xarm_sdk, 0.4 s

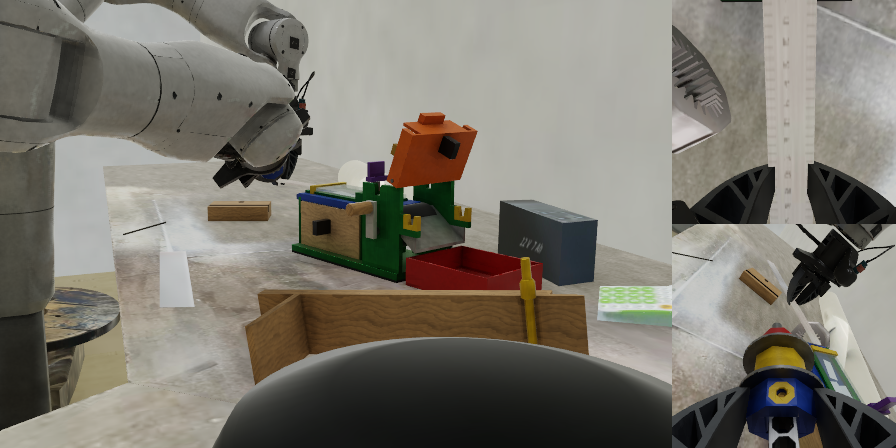R 343 -80 179, 33 89 -31, 80 -9 59, 36. L 462 257 112, 0 0 -100, -95 -31 0, 25. Camera 49 -1060 294, 37 91 -19, 93 -37 0
right.set_servo_cartesian([342.8, -80.4, 179.0, 117.8, -48.0, 138.0])
right.set_gripper_position(339)
left.set_servo_cartesian([461.9, 257.2, 112.1, 179.8, 0.0, -72.2])
left.set_gripper_position(237)

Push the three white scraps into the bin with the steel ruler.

right.set_servo_cartesian([342.7, -80.4, 178.8, 117.9, -48.0, 137.9])
right.set_gripper_position(213)
left.set_servo_cartesian([469.2, 234.5, 109.7, 179.8, -0.1, -72.3])
left.set_gripper_position(113)
